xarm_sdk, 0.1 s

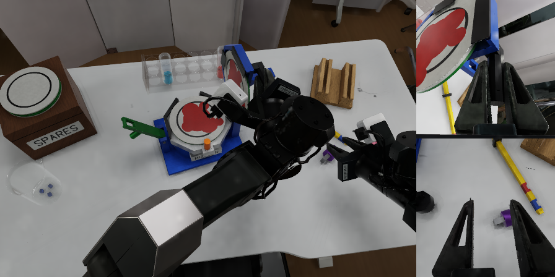R 318 -279 131, 80 20 -57, 25 -97 0, 34. L 410 -113 263, 98 -10 -19, 11 -51 85, 16. Camera 72 32 721, 45 -6 -89, -13 -99 0
right.set_servo_cartesian([317.6, -279.3, 130.5, 179.6, -55.2, 14.9])
right.set_gripper_position(306)
left.set_servo_cartesian([410.1, -113.4, 263.2, 102.3, -29.2, 78.1])
left.set_gripper_position(148)

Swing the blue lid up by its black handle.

right.set_servo_cartesian([317.7, -279.3, 130.6, 179.6, -55.2, 14.9])
right.set_gripper_position(311)
left.set_servo_cartesian([409.3, -131.6, 257.9, 101.6, -28.4, 78.4])
left.set_gripper_position(109)
